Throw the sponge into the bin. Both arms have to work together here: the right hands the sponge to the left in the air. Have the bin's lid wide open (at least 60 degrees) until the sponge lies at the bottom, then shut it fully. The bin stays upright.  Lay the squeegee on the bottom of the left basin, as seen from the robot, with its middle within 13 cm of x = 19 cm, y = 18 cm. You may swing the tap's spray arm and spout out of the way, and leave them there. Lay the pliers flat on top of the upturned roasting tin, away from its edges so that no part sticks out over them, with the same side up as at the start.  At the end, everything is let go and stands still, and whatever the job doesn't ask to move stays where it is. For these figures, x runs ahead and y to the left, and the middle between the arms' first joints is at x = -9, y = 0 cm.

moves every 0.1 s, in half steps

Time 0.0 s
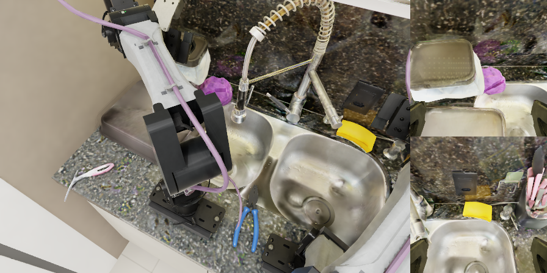C555 R601599334540554574588499453090 L482601396539555574589499454090

R506516511493492495500 L496508505497494490460
R513534520484484491500 L491516509495488478460
R522552531475474484500 L485526515491480466467
R527566540469468481500 L481528519489476456487
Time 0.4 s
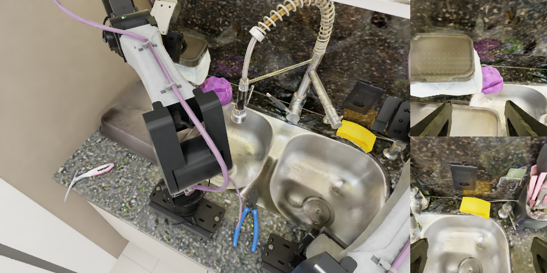C555 R603605337537560571591493459090 L481605397539555574591490460041

R527566545468462479500 L481524524491474450494
R525562546469458473500 L482520526493474449500
R525556546471458472500 L482518526495474448500
R525554546472456470500 L480514527495474448500
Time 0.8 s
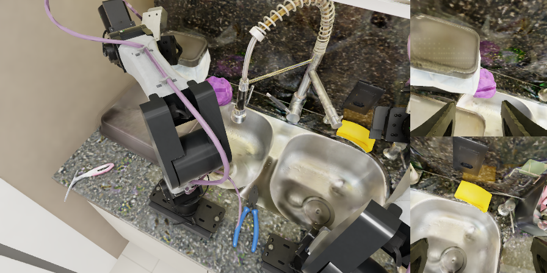C555 R608618343528571565596482478090 L478611399540551576591466475038

R528556546470458471500 L480514527495472448500
R530554547470458471500 L480514527495472448500
R533548548469458469500 L480514527495472448500
R536542549471458468500 L479514528495472448500
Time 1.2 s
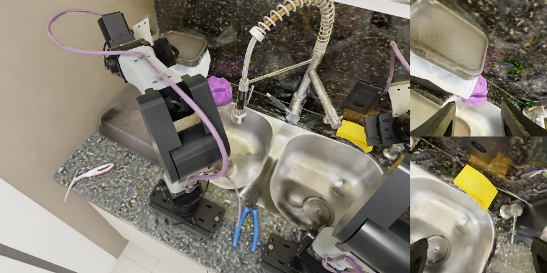C555 R611630350522580556596472502090 L475616402540547579583444491038

R536540549473458467500 L479514528495472448500
R537544546472460470500 L478514526495472448500
R537548546470460471500 L476514527495472448500
R537550546469460472500 L476512527495472448500
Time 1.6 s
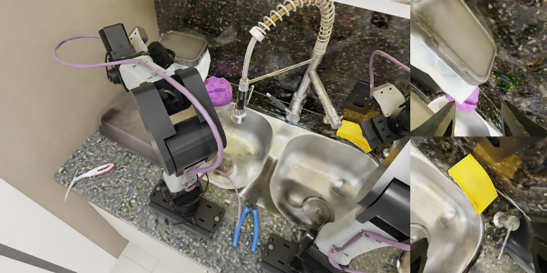C555 R616640356521586547590464526090 L472622405539543582567426507038

R535552547469458472500 L476512527495472450500
R534552545469458472500 L476512527495472450500
R534552541469460473500 L475512525496474452500
R530546534471464477500 L476510522498476458500
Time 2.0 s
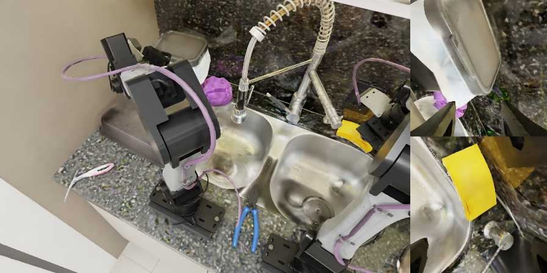C555 R621650363522590537578461548090 L470627408537539584545413520038

R525536530475470479500 L477504520499480464500
R520528523479474482500 L480502518499482469500
R515524519481478485500 L479502516499482473500
R511522517484482488500 L482504512500484475500
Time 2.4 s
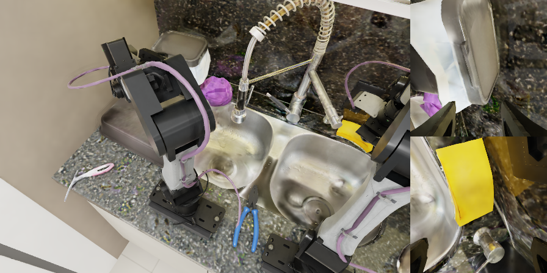C555 R624654367524592532569460560090 L468629411536536586529408526038

R509520513486486492500 L483506511499486478500
R508518510487488493500 L482504510500486484500
R505512509491490496500 L481504511500486484500
R503508505494494497500 L481506511498486483500
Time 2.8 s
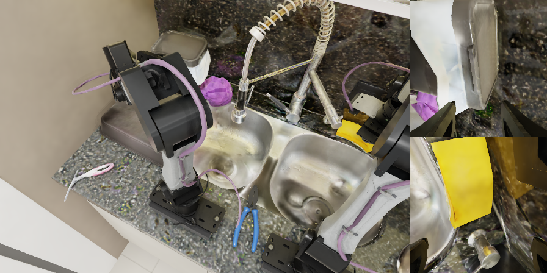C555 R625656368526592530565461565090 L467630412534534588519406529038

R497504504495496498500 L480510513497484481500
R497504504495496498500 L481508511498486483500
R497504504495496498500 L483504507500490488500
R497504504496496500500 L487500505502494495500
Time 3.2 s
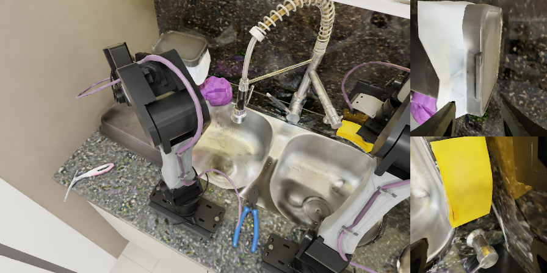C555 R625656369527592529564460566090 L466632413533534588510406532038

R498504501 L489498504504494498500
R496506497 L489498501
R495506496 L489498501
R495504496 L491500500
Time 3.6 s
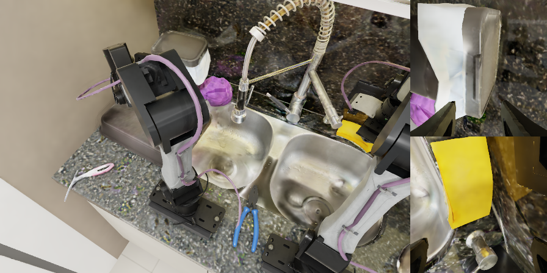C555 R625657369526592528564462567090 L466631413532532589509405531038

R498502496 L494498501
hold
hold
hold
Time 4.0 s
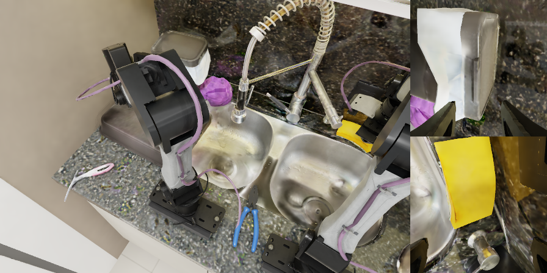C555 R625657368526593528564462567090 L465631413531532590509405531038

hold
R504518503 L504518507505502497500
R507538505500502500500 L510534515513504495500
R511560508502504499500 L515552524520506491500
R512576509502506499500 L523548530529510491500
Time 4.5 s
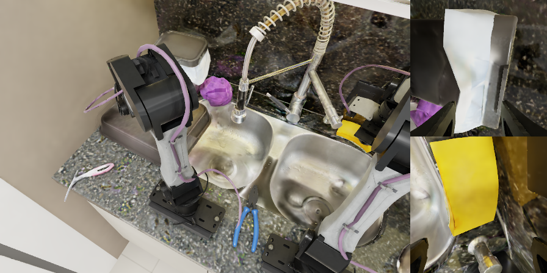C555 R626662369525593527564463567090 L465642414531530590504405530038

R511580508502506499500 L526526538538510495500
R511572508502506499500 L528502539543512499500
R510552506504506498500 L525478534540510503500
R509538504505506497500 L522466531534508504500
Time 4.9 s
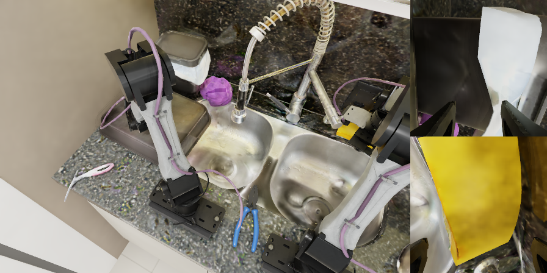C555 R627672371525593526564464568090 L467650419533519592500402520038

R508534502505506497500 L521464530528508505500
R504528498504506498500 L520472523520508503500
R503530496502506499500 L515478524515506503500
R502528495503506501500 L513480525513504502500
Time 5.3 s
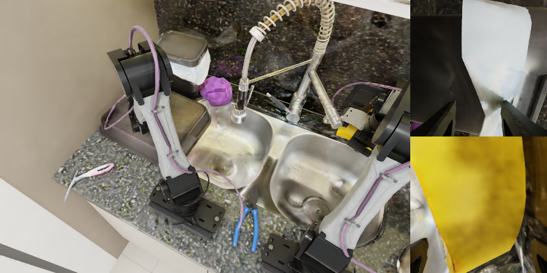C555 R628675372527592527564462567090 L468649421535512593501401513038

R502530495501506502500 L513484527510504501500
R498528492 L511486524508504502500
R498528492 L508488519506502503500
R499526494 L507488512505502502500
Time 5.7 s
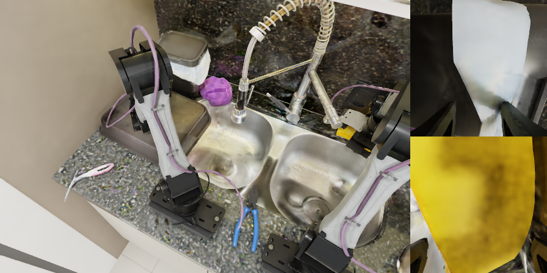C555 R628678372527593527564462567090 L469648422536510593501401511038

R499530494 L507490512
R498526492 L507490512
R497520490 L508492511
R497514490 L506492511
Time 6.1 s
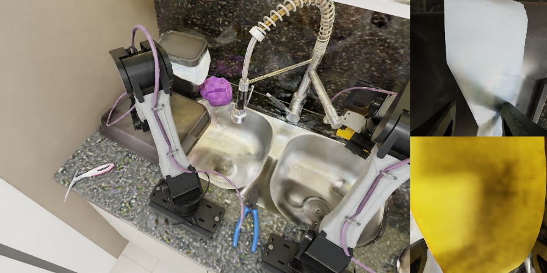C555 R628680372527593527564462567090 L470648423537509593501400509038

R498514492 L503494505
R497514490
R497514490
R497512490
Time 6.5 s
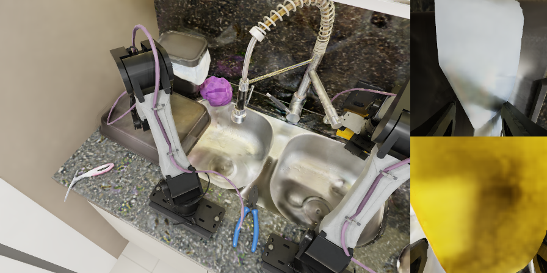C555 R628681371526593527565462566090 L470647424537508593501400509038

R500506496
hold
hold
hold
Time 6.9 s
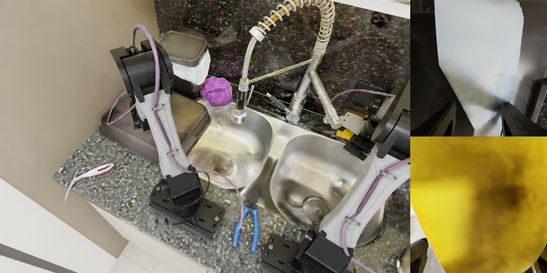C555 R628681371527593527566462565090 L470647424537508593501400509038

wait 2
R493498492495500507500 L500492500
R487494484492500514500 L500482500
R481490481488500520500 L500474500
R481484481487500523500 L500464500
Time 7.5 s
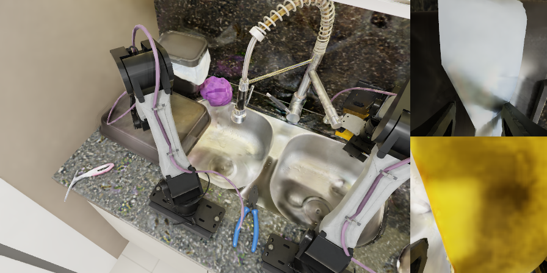C555 R626681369523595523567468567090 L470647424537509592501400510038

R484484488490500519500 L500446500
R485490490494500515500 L501436502
R489496492497500511460 L502426504
R491496496498500508460 L504424507
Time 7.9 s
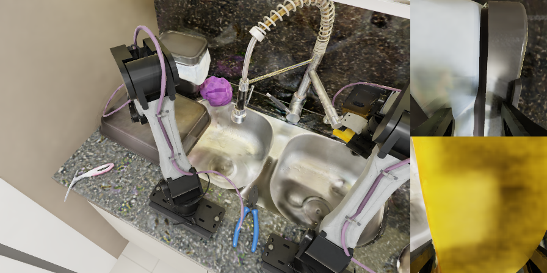C555 R625680368519596520569473567066 L470639424537508593501400508038

R494496497499500507460 L508418514
R496494500499500507460 L511416519496500502500
R498494501500500504460 L514420526494500501500
R499494503501500502460 L516424530492500502500
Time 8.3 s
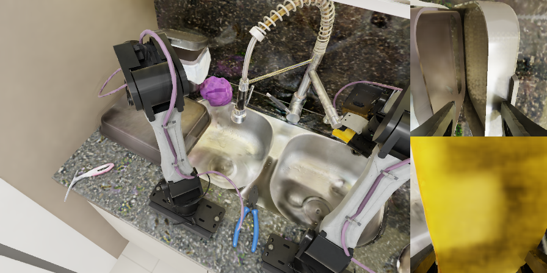C555 R625680368516597519570475567061 L471626429537508592502400508038

L516432534488498502500
R501496502 L517440536484498504500
R502496504 L518442538485498506500
R502496504 L519444540485498506500
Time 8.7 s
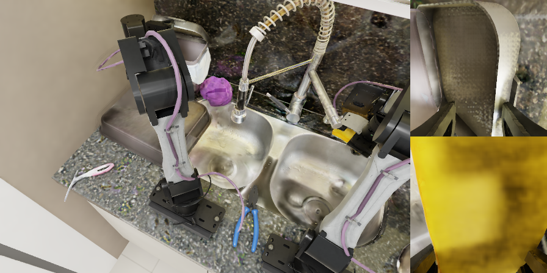C555 R624680368516597519570475567061 L474616437538513592503401513038

R500482500 L520448537487498505500
R498470496 L519452535488498507500
R495454491 L517464536489498506500
R495440487 L517478539490498503500
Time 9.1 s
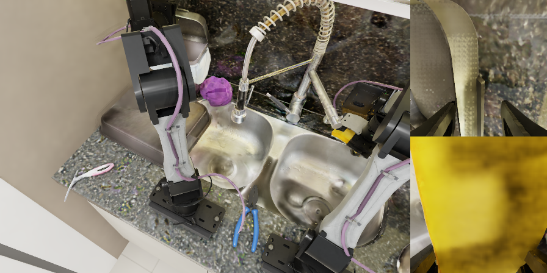C555 R624679367515597518570477568061 L478605444537515592505401514038

R493428483 L514500534489498501500
R491430480 L510512526489498501500
R489442476 L508512519491498500500
R485460472 L507504517495498503500
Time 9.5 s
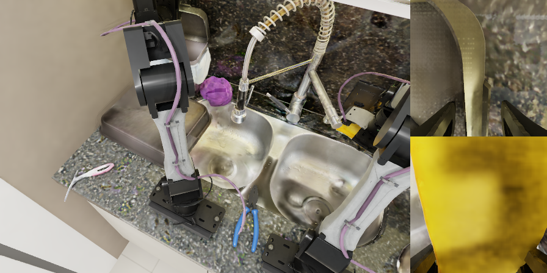C555 R623670365517596520570474567061 L479606449537518591505402517038

R487476475 L504500511
R488478479 L505498509
R489476481 L505500509
R489472481 L506500511
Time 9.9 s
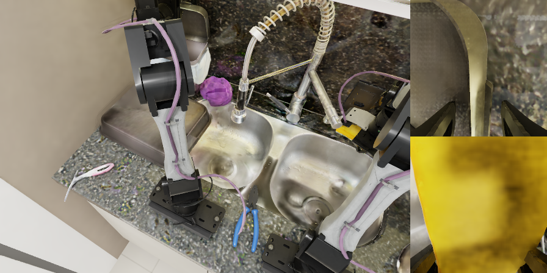C555 R622669363516597519570476567061 L480605450536518591505402518038

R490468482 L507500512
R490468482 L507500512
R491474484 L505500509
R492480486 L503500505
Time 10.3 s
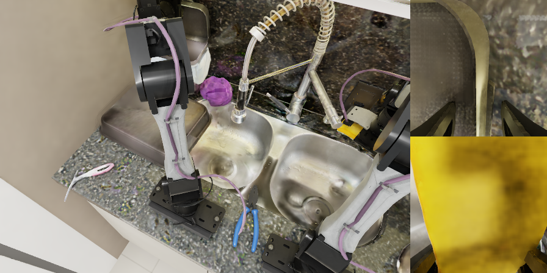C555 R621666362516597519570475566061 L480605452536518591506402518038

R493484488
R494486489
R495486491
R495486491
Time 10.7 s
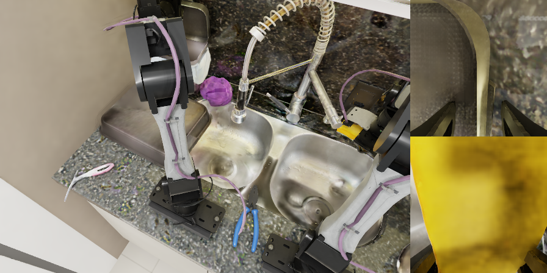C555 R621666361516597519571475566061 L480605452536519591506402518038

R497486495
R499490498
hold
hold
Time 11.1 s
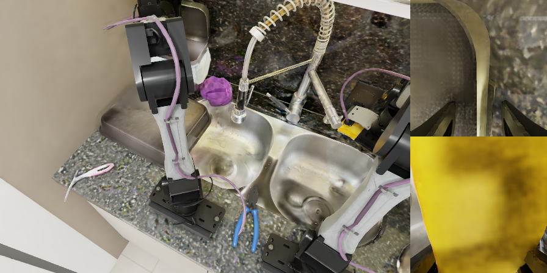C555 R621664361516597520570474567060 L481605452536520591506402519038

hold
hold
hold
hold
R493504479503502510490 L491500480497500499522
